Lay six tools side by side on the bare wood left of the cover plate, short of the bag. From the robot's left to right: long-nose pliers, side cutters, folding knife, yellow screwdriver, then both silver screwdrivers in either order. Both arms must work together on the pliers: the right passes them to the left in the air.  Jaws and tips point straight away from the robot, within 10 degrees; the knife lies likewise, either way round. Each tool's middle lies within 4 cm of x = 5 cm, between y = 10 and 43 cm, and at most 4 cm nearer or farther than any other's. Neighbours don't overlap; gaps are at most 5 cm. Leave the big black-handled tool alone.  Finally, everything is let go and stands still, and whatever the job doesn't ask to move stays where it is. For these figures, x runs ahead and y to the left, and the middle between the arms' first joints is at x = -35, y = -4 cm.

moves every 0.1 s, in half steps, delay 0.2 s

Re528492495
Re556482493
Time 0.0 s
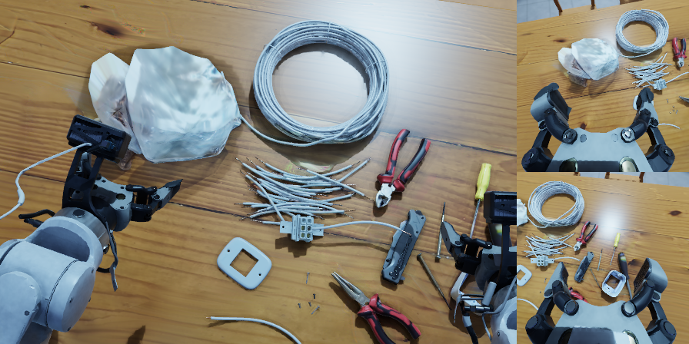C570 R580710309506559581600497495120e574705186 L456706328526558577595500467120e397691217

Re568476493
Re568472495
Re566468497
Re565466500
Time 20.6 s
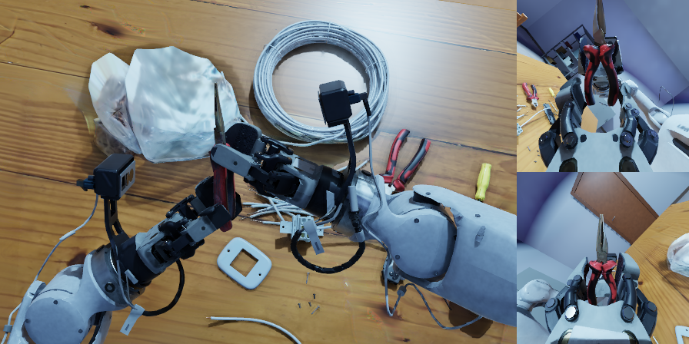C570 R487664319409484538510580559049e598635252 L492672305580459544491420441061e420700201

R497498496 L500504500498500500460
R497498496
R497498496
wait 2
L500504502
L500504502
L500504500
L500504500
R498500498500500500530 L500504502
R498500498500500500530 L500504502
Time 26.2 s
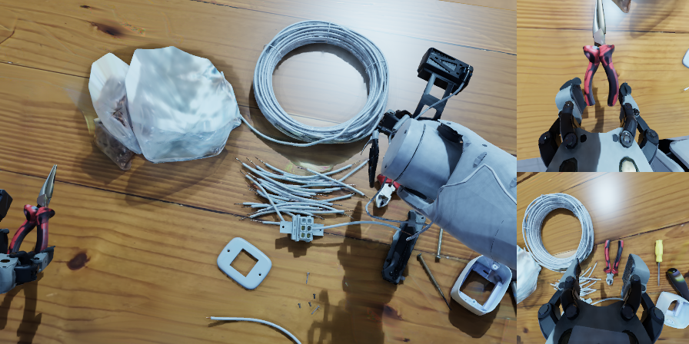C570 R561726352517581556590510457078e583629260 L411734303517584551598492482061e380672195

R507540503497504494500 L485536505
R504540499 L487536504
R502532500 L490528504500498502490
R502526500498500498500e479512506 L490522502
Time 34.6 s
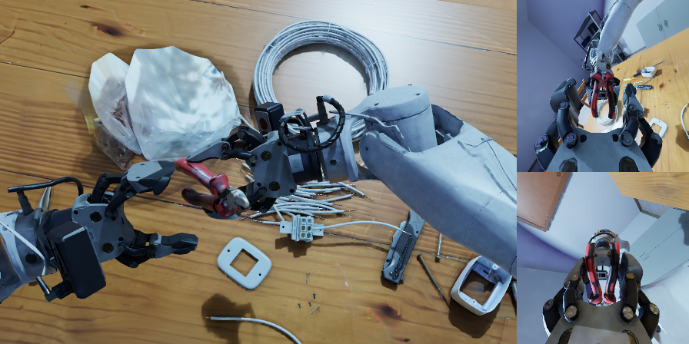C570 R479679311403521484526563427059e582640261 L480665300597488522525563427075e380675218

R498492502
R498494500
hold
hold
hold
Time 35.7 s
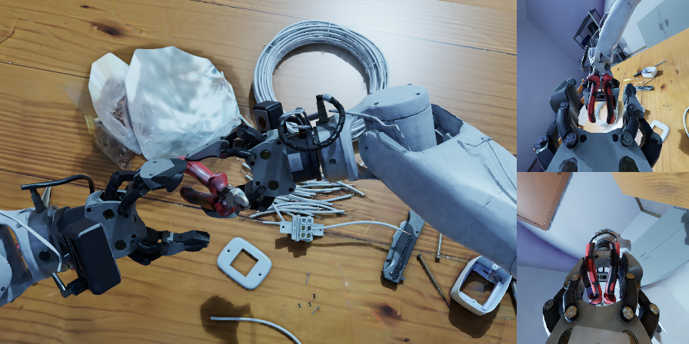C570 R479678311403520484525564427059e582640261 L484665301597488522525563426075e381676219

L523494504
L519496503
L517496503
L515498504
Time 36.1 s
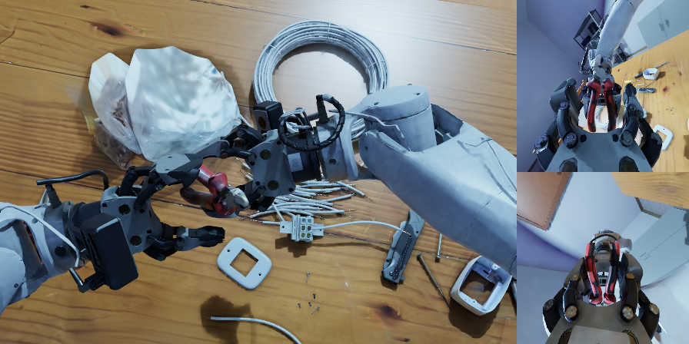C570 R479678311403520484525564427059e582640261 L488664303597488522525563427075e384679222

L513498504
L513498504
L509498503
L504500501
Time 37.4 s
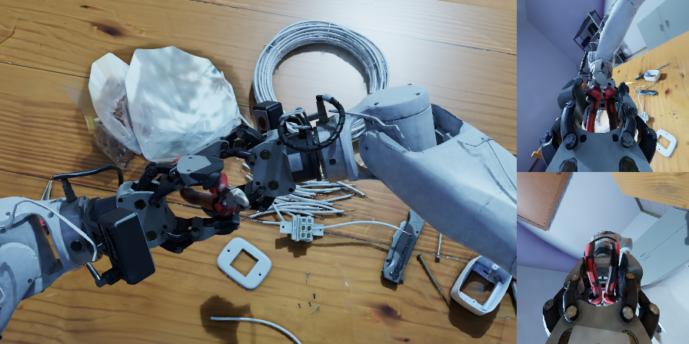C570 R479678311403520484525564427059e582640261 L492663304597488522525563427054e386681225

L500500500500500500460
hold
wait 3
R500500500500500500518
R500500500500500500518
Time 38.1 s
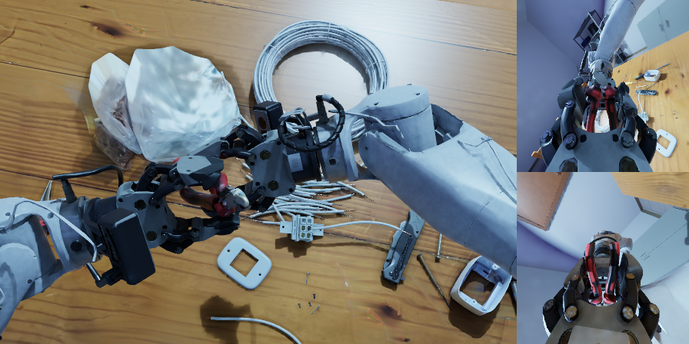C570 R479678311403520484525564427059e582640261 L492663304597488522525563427054e386681225

R500500500500500500515
R502506500
R502506500
R502506498
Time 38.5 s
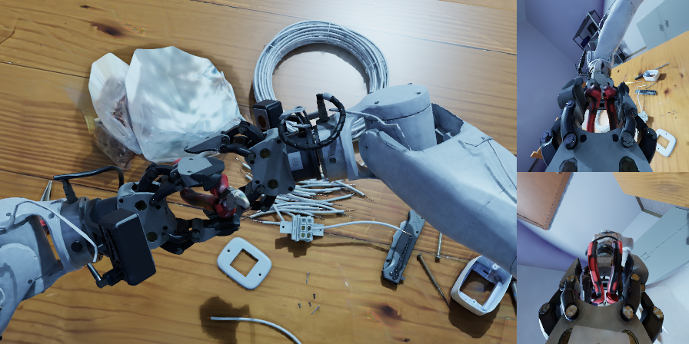C570 R479677312403519485524564427075e582640261 L492664303597488521524563426054e386681225

R499504496
R522500500 L473504496
R548494506 L448512492498498500490
R566504509504502489500 L448530502486486502490
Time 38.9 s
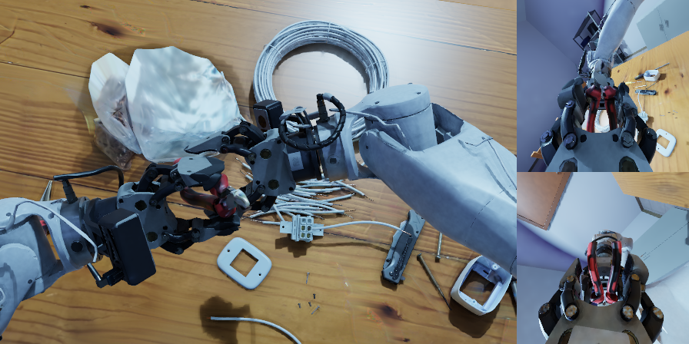C570 R479677311403519484525564427076e583639260 L492664303597488521524563427054e386680224

R572516506509502478500 L457544511477478506490
R545510503506500485500 L476530504485486505490
R534516498507500483500 L477528506485484505490
R539532494512500474500 L469538511476478504490
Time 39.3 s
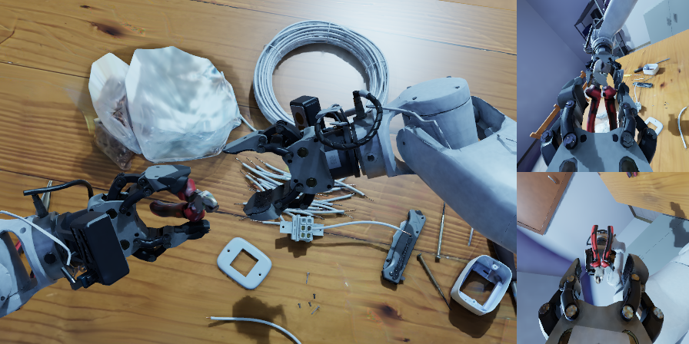C570 R491679313405528485530564429076e589636258 L482670304595493532530556423054e381677216

R550536494513502469500 L463548510474476504490
R547536492513502469500 L463548510475476506490
R547536490513500469500 L463548510475476506490
R547536492514500471500 L463546512475476506490
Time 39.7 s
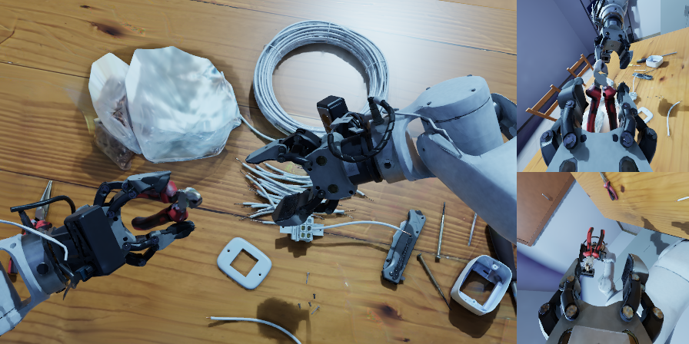C570 R500686312412546489541563434076e593631255 L476679307588503547541545420054e380675209

R547534492514500471500 L463546512475474506490
R547536492513500469500 L463544512474474504490
R547534492513500469500 L465544510474476504490
R547536492513500469500 L465544512475476506490
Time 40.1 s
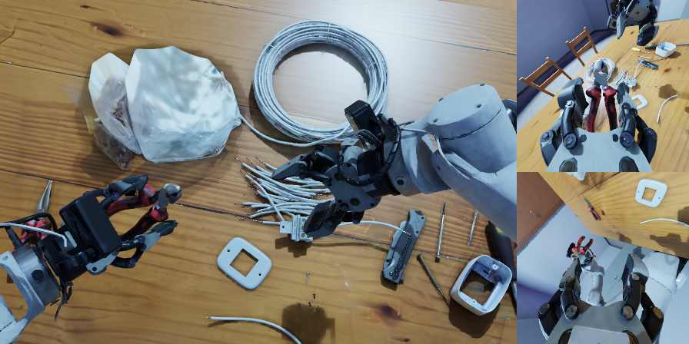C570 R509694310424565495554559440076e597625252 L468689310578517561554531422054e380674202

R547536490513500469500 L465544512475476506490
R547536490511500470500 L465542512477476506490
R547536490512500472500 L463544512477476506490
R547536492514502471500 L465544512474476504490
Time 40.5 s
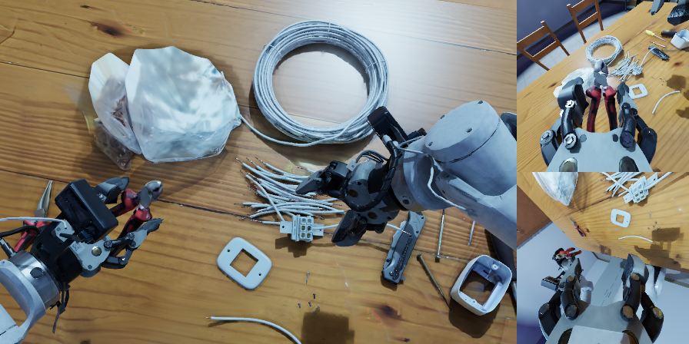C570 R519703309441581503567551445076e599621249 L460699312564534569567519428054e381675200

R547536490513502469500 L468544513474476504490
R547534490513500469500 L468544513477476506490
R545536491511498470500 L468544513477476506490
R547536490511500470500 L468544513474476504490
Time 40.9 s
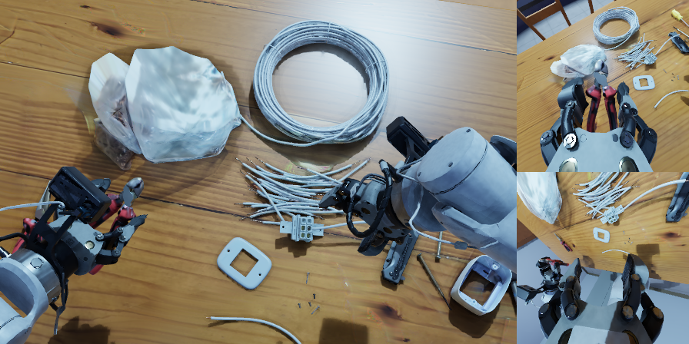C570 R529710308460591512576540449076e601618247 L452710315549550572579510439054e383677201

R545536489513500469500e486478502 L466544516474476504490
R545536489513500469500e481476507 L466544516477476506490
R547538490511500470500 L468546515477476506490
R547538488511500470500 L468546515474476504490
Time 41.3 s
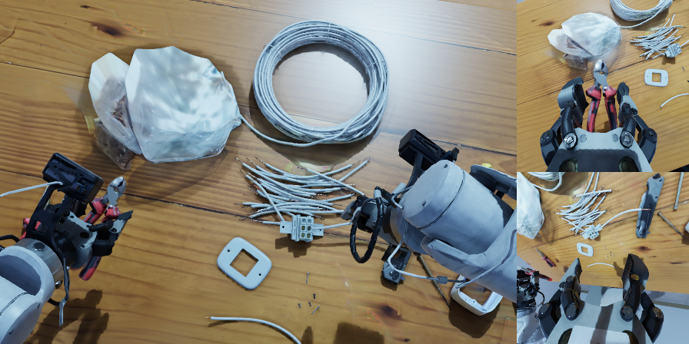C570 R539718307481596521583527452076e600615247 L444720317533565568589503454054e385680205

R544540487511500470500 L466544516475476506490
R542540485509498470500e467492520 L466544518477476506490
R542542485509498470500e459492525 L468550515477478506490
R543538489512500472500 L470552515479480506490
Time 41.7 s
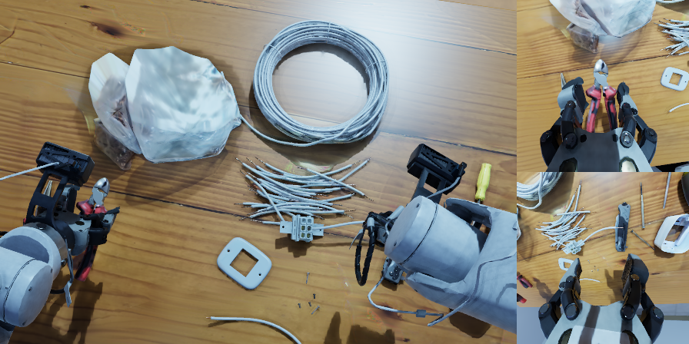C570 R549725306503595531587513453076e596615250 L436730320518579559596500471054e388684213

R527530490507500483500 L480536511486486502490
R511532490501498492500 L489532508496494501490
R503534495e474506516 L492534503
R504532497e472506517 L494536499
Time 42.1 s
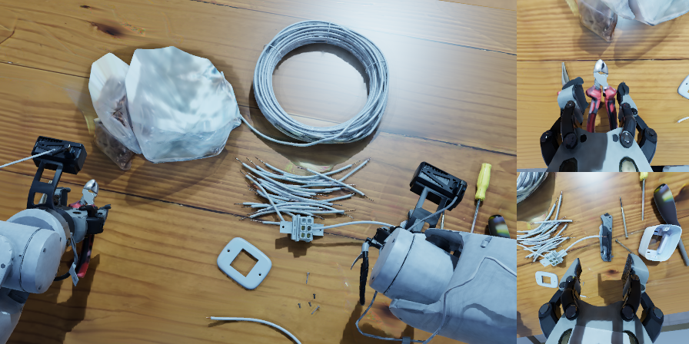C570 R556732305518591537589502454076e591616253 L431739322509586550599500483054e392687219

R506524499 L494530499498500500490
R504520499 L496524499
R502518500500500498500 L498518500
R502514500 L498514500
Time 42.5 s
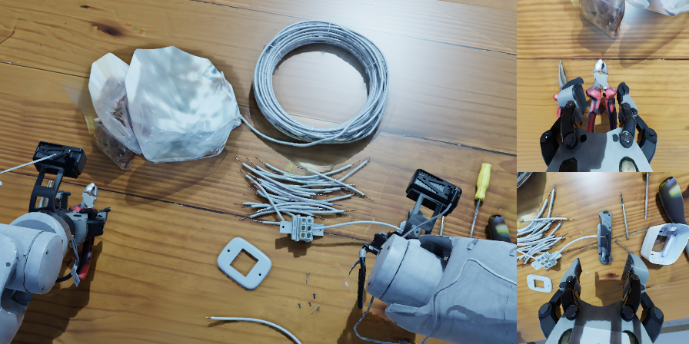C570 R557738304518591537589501454076e587617256 L429745322508586550599500484054e393688218

R502514500 L498514500
R502514500 L498516500498500500490
R502514500502500498500 L498516500
R500508500e487502506 L500508502
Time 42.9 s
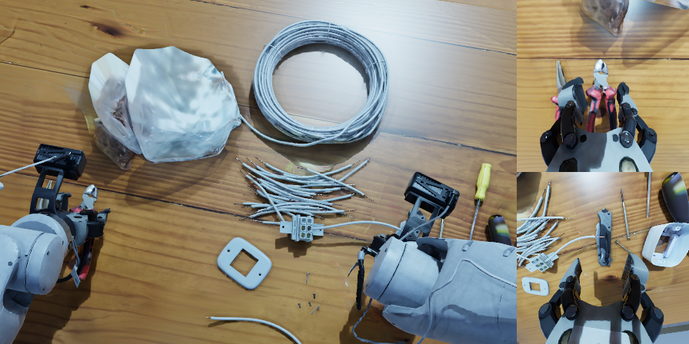C570 R557740304519591537589500454076e587619257 L428748322508586550599500484054e393688218

R500504498e490498504
hold
hold
hold
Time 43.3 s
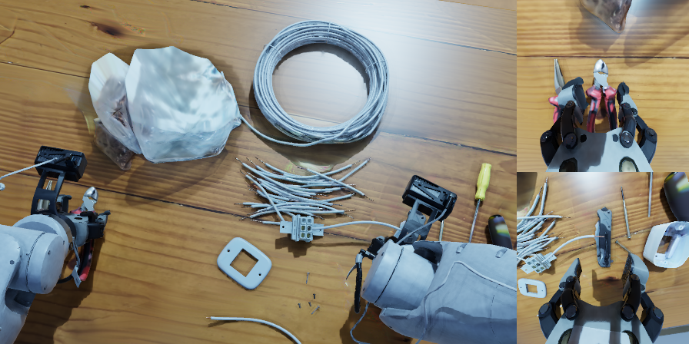C570 R557742304520591538589500454076e585620258 L428750322508587549599500484054e394688218

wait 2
R502522500500496500483 L500510500
R502540498500494500483 L500518500
R503534491498496500490 L500516498
R499528494 L500512498
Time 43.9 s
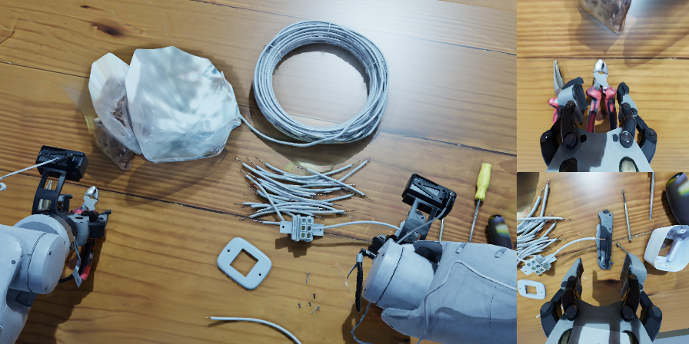C570 R557744305519590539590500455065e585621258 L428751322508587549599500484054e394689218

R500528500 L500512500
R499530496 L500512500
R499524496 L500510500
R498520498 L500508500
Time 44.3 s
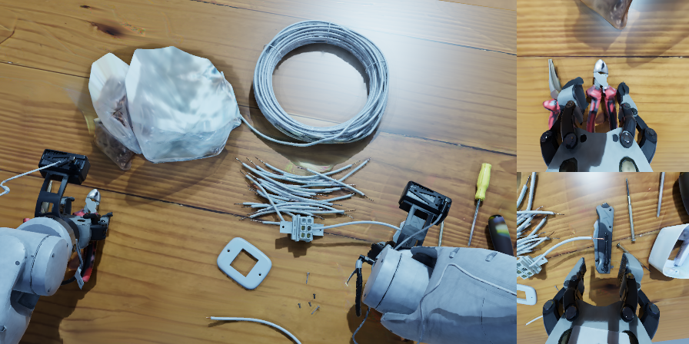C570 R558750304518591538590500457060e584626259 L428754322508587549599500484054e395689218

R500518498 L500508498
R500516498 L500506500
R500516498 L500506500
R498516498 L500506500
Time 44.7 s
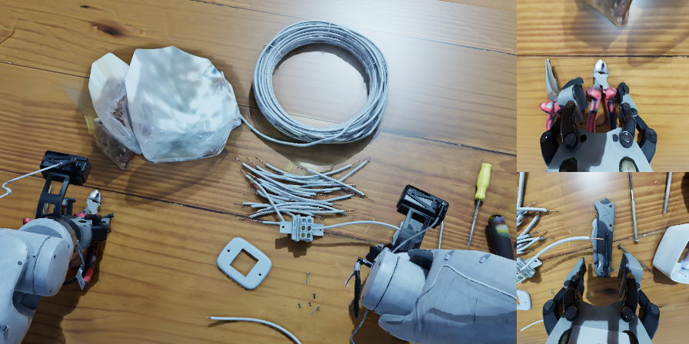C570 R558753304518591538590500457060e583629260 L428755322508587549599500484054e395689218

R498512498 L500504500
R500506498 L500504498
L499504496
L499504496
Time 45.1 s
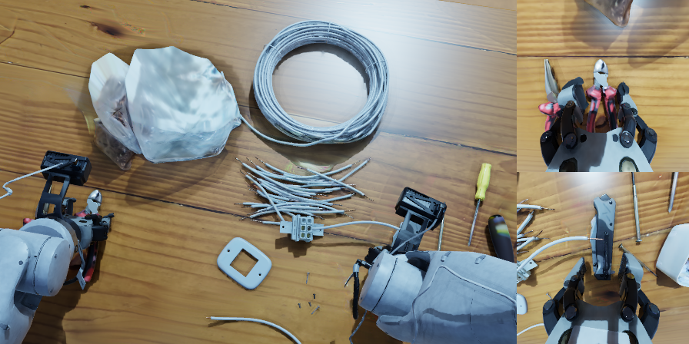C570 R558756304518591538590500457060e583631260 L428756323508587549599500484054e395690218

L499504496
L499504496
L499502496
L499502496
L499502496
R500500500500500500460 L500502498498500500516
R500500500500500500460 L500502498498500500516
R500500500500500500460 L500502498500500500514
R500500498500500500466
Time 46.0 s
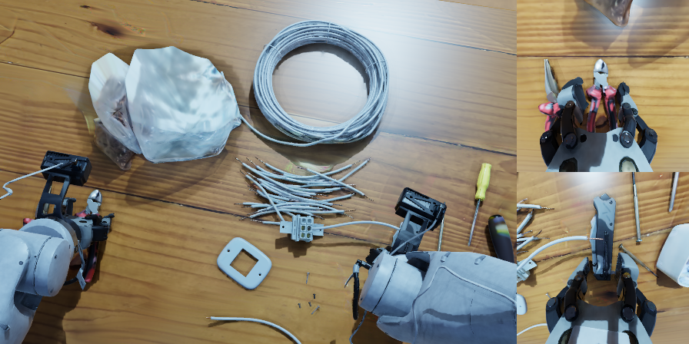C570 R558756304518591538590500457040e583631260 L428756323508587549599500484060e395690218

R500500498500500500466
R500500500500500500466
hold
R509488492 L500472500
